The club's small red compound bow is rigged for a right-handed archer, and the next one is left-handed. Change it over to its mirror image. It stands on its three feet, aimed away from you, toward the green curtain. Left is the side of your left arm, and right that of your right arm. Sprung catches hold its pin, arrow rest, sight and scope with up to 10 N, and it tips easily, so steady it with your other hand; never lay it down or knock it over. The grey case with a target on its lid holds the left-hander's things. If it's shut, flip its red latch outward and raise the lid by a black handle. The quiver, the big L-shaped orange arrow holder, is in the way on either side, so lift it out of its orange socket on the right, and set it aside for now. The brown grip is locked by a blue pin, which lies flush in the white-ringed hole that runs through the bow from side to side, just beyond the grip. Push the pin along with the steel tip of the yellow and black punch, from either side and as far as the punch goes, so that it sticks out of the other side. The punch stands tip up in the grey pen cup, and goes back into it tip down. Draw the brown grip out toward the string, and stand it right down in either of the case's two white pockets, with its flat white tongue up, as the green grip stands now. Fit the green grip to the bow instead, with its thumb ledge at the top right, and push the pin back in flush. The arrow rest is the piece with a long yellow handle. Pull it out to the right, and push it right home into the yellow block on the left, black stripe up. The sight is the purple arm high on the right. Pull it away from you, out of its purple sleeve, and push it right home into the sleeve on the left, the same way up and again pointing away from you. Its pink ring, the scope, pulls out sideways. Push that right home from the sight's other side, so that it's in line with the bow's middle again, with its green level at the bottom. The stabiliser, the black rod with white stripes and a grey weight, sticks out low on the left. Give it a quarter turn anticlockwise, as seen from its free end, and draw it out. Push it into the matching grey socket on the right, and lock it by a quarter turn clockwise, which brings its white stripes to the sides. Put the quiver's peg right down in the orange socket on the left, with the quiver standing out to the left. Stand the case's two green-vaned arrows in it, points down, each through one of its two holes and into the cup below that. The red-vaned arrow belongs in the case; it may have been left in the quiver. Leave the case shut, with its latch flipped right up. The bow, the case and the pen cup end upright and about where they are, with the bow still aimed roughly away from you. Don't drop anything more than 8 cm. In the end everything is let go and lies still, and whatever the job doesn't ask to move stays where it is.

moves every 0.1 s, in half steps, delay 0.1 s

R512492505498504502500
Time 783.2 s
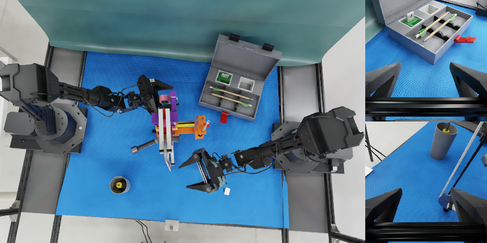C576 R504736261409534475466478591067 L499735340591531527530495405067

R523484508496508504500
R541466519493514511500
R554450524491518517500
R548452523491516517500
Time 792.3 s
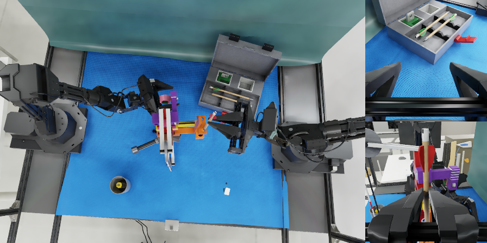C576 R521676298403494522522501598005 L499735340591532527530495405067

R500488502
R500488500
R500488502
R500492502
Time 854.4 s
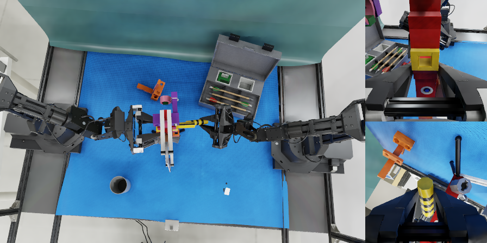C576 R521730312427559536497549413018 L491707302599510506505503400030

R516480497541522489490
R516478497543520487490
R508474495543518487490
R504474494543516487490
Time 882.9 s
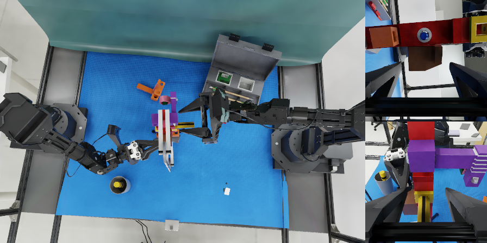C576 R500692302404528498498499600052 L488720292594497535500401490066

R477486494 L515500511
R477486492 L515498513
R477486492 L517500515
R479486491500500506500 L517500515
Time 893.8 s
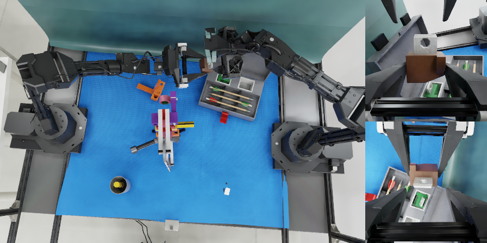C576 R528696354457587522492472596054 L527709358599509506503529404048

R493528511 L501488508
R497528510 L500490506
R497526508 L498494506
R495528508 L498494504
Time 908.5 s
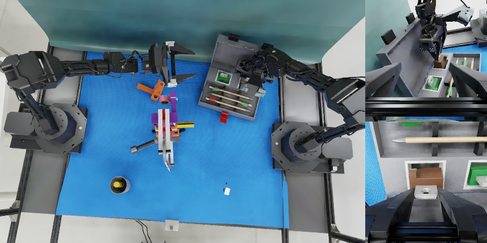C576 R571745357495600502404495529030 L517706359599508507505527404066

R510530493
R507530491
R509530491
R507532489
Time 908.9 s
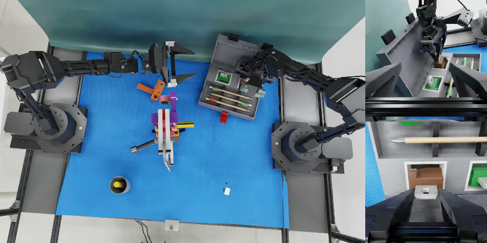C576 R571747358495600503404494529030 L517706359599508507505527404066

R507530489
R507532491
R507532491
R500500500500500500490
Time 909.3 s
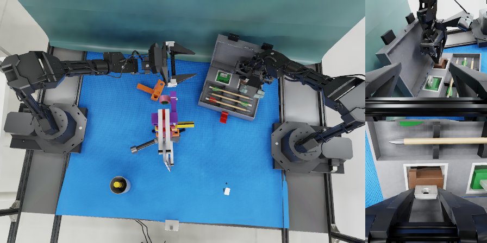C576 R571749358495600503404494529030 L517706359599508507505527404066

R500500500
hold
hold
hold
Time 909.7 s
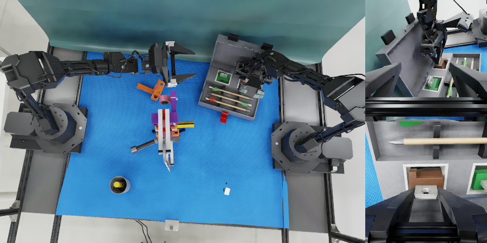C576 R571749358495600503404494529030 L517706359599508507505527404066

R502500498496498498490
R500494500494496498490
R500490498494498498490
R500488498
R500486498
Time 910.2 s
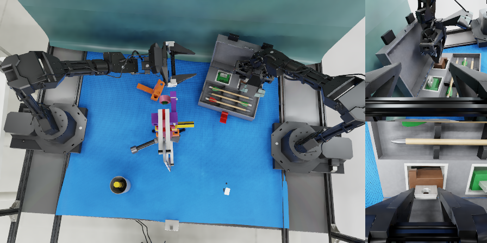C576 R571748358496600500404496527030 L517706359599508507505527404066

R498484498
R498482498
R498482498
R498486500
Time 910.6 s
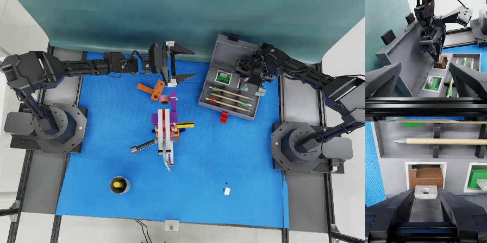C576 R571745357496600500404496527030 L517706359599508507505527404066

R498492498
R498496498
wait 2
R500502498
R500504498502504500490
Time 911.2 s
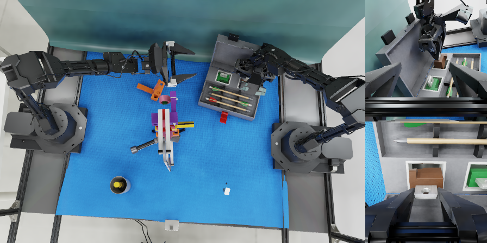C576 R571744357496600500404496527030 L517706359599508507505527404066

R502510498
R504514498
R504518496
R506524494
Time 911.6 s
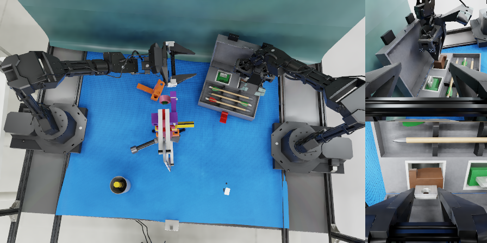C576 R571745358496600501404496528030 L517706359599508507505527404066

R505522492
R505524492
R507528491
R507526491
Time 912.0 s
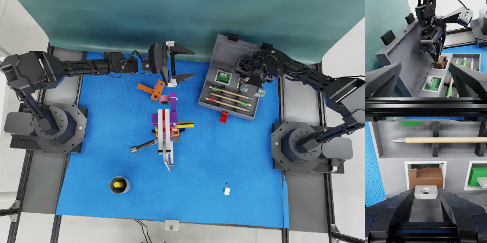C576 R571746358495600502404495528030 L517706359599508507505527404066

R507530491
R507532491
R507530491
R505530492
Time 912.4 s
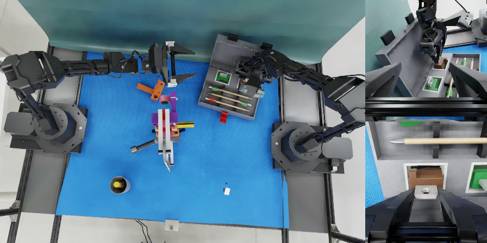C576 R571748358495600503404494528030 L517706359599508507505527404066

R506532494
R506528494
R507522491
R507518491
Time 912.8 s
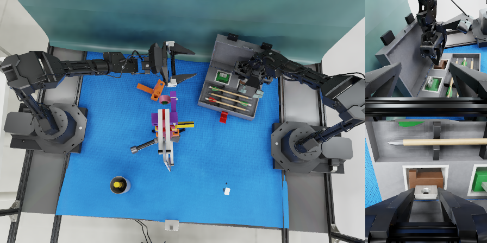C576 R571750358495600502404495528030 L517706359599508507505527404066

R507516491
R507516491
R507518491
R507518491
R507512491
R508508493
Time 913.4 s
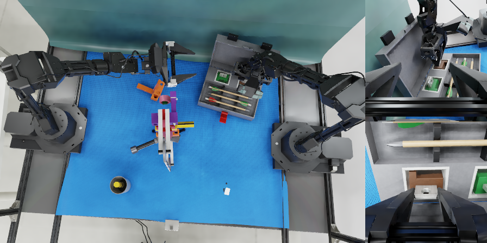C576 R570751358495600502404495529030 L517706359599508507505527404066

R506506494
R504504496
R504504496
R504502498
R500500500
hold
R500498500
hold
R500498500500500500517
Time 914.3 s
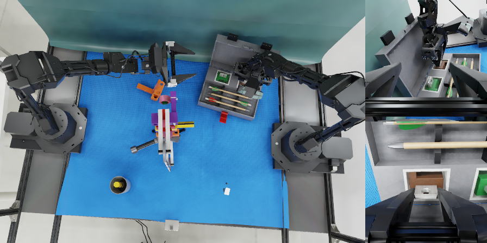C576 R571752358495600501404495529030 L517706359599508507505527404066

R500498500500500500517
R500500500500500500515
R498498502
R498498502
